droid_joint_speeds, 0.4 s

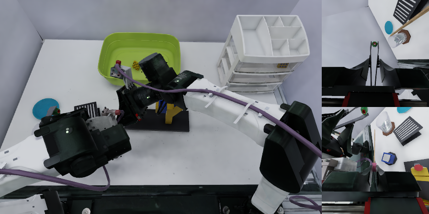R joints 45 109 86 -20 -51 11, 234 113 190, -21 88 -43, 74 -14 -66, 13. L joints -60 73 63 -90 -63 -3, 197 269 253, 72 53 -45, -45 -14 -88, 33. Camera -3 6 704, 49 -3 -87, -1 -100 3

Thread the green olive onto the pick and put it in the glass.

[0.00, 0.00, 0.00, 0.00, 0.00, 0.00, 1.00, -0.09, -0.05, -0.26, 0.17, -0.02, 0.20, 1.00]
